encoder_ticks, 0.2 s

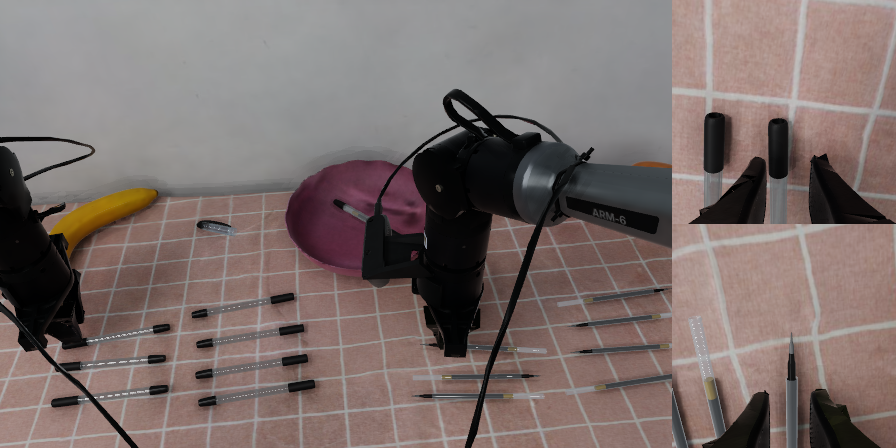R joints 33 127 -97 0 64 -51, 368 -64 34, -2 -2 -100, 99 -10 -2, 17. L joints 11 121 -85 -2 58 -90, 396 362 35, -1 1 -100, 99 17 -1, 19. Camera 22 23 557, 70 4 -71, -1 -100 -7
2420,3498,944,2043,2780,1463,17,2169,3427,1084,2025,2704,1027,19

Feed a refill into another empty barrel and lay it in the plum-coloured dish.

2416,3507,961,2046,2755,1457,17,2172,3438,1103,2017,2682,1041,20
